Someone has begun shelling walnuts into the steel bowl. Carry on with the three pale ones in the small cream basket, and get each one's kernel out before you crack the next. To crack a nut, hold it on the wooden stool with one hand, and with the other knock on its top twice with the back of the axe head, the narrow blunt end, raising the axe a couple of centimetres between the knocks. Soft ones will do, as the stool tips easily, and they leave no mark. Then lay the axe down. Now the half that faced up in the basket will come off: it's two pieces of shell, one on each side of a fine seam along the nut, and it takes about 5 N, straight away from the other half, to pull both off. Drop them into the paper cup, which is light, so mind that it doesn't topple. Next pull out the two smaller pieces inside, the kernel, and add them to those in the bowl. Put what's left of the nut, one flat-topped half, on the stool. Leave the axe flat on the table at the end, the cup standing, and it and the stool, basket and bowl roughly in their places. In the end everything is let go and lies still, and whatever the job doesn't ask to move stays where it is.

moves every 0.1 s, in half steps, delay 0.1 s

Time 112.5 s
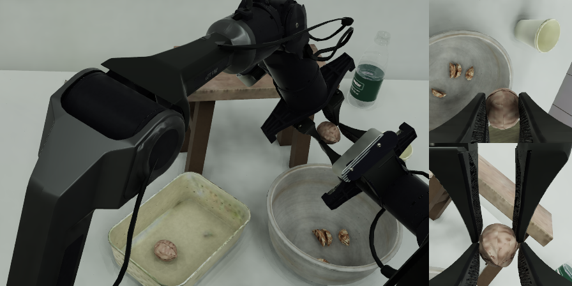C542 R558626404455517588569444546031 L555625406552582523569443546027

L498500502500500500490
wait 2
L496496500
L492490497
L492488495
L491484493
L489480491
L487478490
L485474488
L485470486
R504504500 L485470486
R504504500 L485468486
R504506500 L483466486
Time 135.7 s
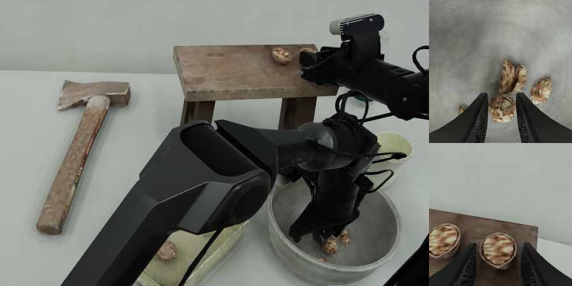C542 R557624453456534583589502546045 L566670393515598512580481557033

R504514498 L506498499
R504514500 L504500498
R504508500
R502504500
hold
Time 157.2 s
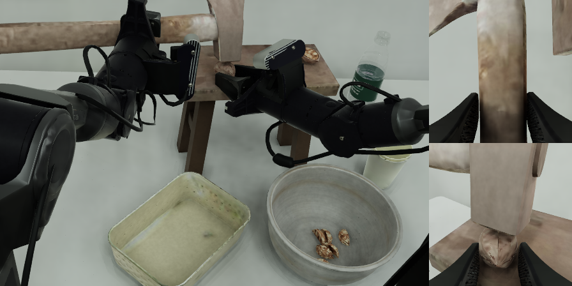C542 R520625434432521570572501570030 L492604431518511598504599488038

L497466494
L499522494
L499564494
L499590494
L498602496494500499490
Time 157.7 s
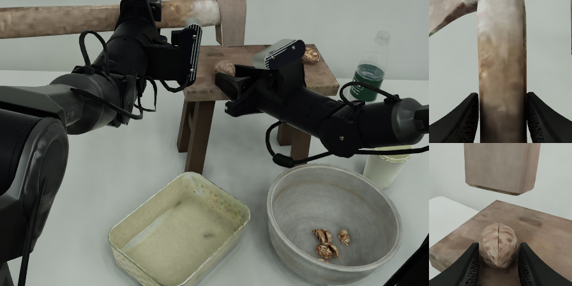C542 R520625434432521570572501570030 L492601431518509598505599490038

L498574496
L498540496
L499504494493500505490
L499474494491500505490
L499442494491500507490
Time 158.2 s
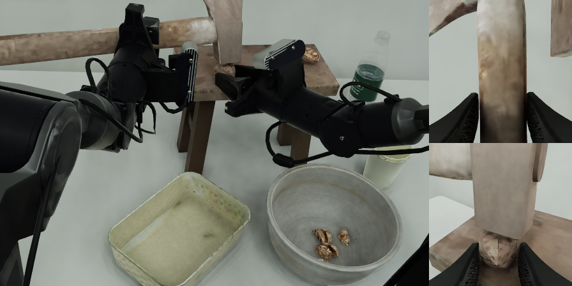C542 R520625434432522570571501570030 L492608431518508598507599491038

L499412494494502503490
L499428494
L497458494
L497490494
L497510494494500501490
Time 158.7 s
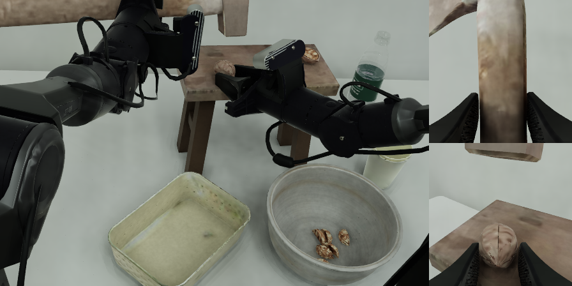C542 R520625434432522570571501570030 L492595431519508598505599490038

L497512494494500501490
L497508494
L496504496
L496502496
L496502498
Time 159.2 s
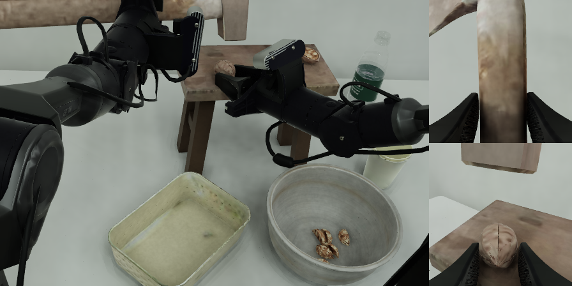C542 R520625434432522570571501570030 L493596431519511598504599488038

hold
hold
L487504507491494487490
L476508515483490474490
L468510521476488463490
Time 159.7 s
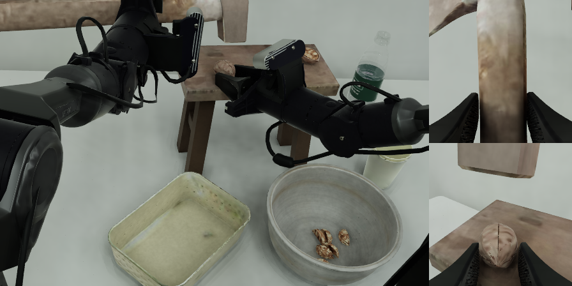C542 R520625434432522570571501570030 L492597430519513597507599485038

L463508524474484459490
L463510524474484459490
L465516522474484461490
L468524521472484459490
L468526521472484461490
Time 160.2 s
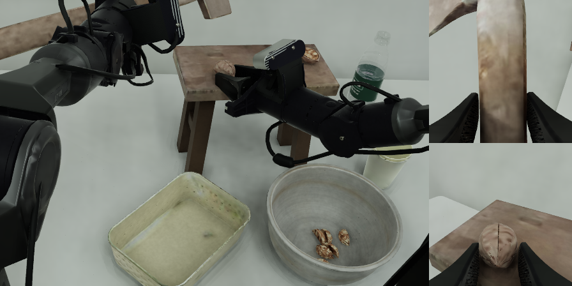C542 R520625434432522570571501570030 L483598434512527596539587471038

L469530521472482463490
L468534521472482463490
R502486496 L470538519472480465490
R507472493 L472544517472480463490
R518466484502500498490 L474550517470480462490
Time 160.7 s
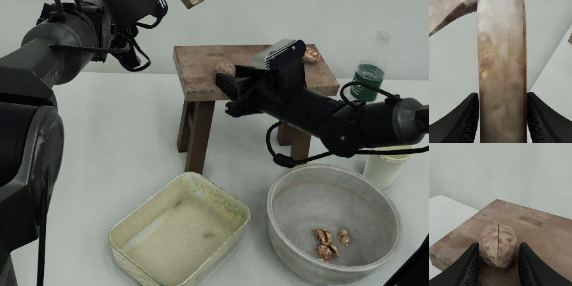C542 R520625433432523570572501570030 L477603437507540591560571464038

R527458479506500497490 L476554517470478462490
R542460468513502495490 L478558516468478464490
R551460461519504494490 L478562514468478464490
R557462458521504492490 L479566512465478468490
R559462458523504493490 L479570510465476470490
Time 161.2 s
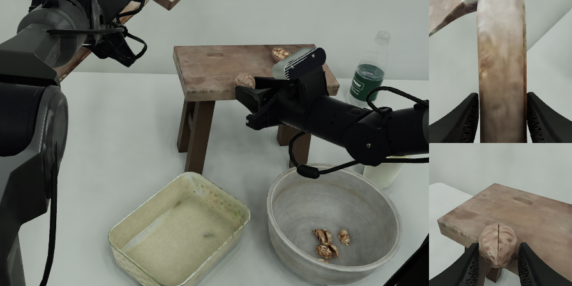C542 R529626426435529570572497569030 L472613439505556583581547464038

R557454460529504495490 L483576506465474468490
R555444462533506496490 L483578504465474470490
R550446465535506492490 L482584502463476472490
R548448469535508490490 L482588500463474472490
R543452473538508488490 L482594496463474474490
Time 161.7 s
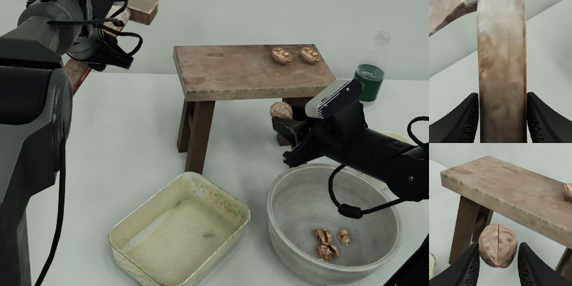C542 R544629414441531574573480566030 L466628441503573569594521474038

R541456476540508486490 L487600494463474474490
R525452489533508492490 L493578491470482481490
R521452492533508494490 L497580492474486483490
R521452492531508493490 L499584494476488485490
R525456489533508490490 L498594496476486485490
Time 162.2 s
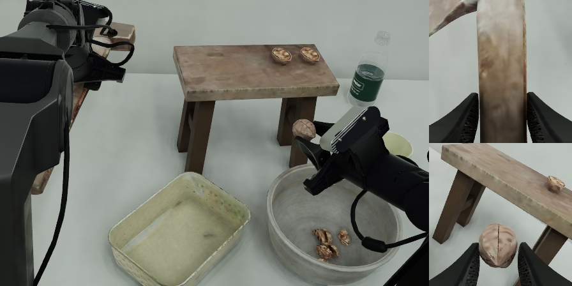C542 R551630408447530579571464561030 L463642442503582558599507485038

R516454498529506495490 L503574492479490488490
R516456498529506495490 L503578492483494492490
R519456494531508495490 L504582496487498494490
R523458489533508490490 L506594499488498497490
R519456496529508495490 L507578495488500497490
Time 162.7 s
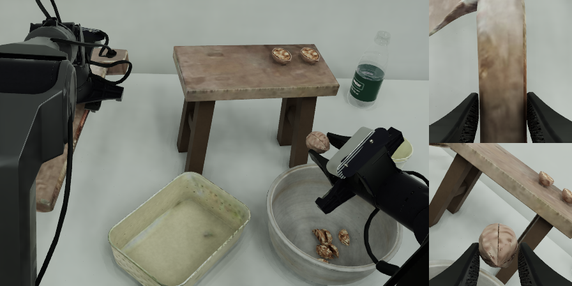C542 R557632403453527584567449554030 L462657444503585552600502491038

R508452505524506501490 L506580487486500496490
R499450510519504506490 L506582483486500496490
R495452511517502508490 L506578483488500497490
R495452511515502508490 L506576479488502497490
R495454511515502508490 L507564477488502497490
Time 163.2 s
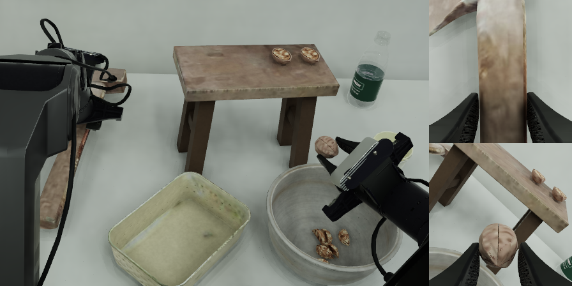C542 R559631403455524586566445551030 L462669445503586551600502491038

R495460509513502508490 L506554479488502497490
R495472508509502505490 L506540479488502497490
R496484504 L506534479488500497490
R498492502 L506532479488500497525
L504530478488500497525
